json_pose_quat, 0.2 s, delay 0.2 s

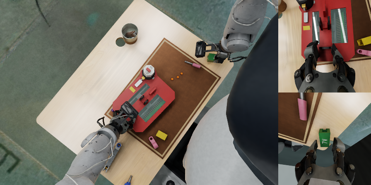R 150 -405 38, 3 1 -100, 48 -87 1, 50. L 307 53 79, -2 -75 -66, -99 13 -11, 39. Camera 224 105 1109, 10 -14 -98, -80 -60 0
{"right": {"position": [0.150, -0.405, 0.038], "rotation": [0.002, -0.968, -0.250, -0.017], "gripper": 0.050}, "left": {"position": [0.307, 0.053, 0.079], "rotation": [0.273, 0.585, -0.700, 0.306], "gripper": 0.039}}

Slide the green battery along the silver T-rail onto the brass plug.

{"right": {"position": [0.151, -0.403, 0.025], "rotation": [0.003, -0.968, -0.250, -0.017]}, "left": {"gripper": 0.000}}
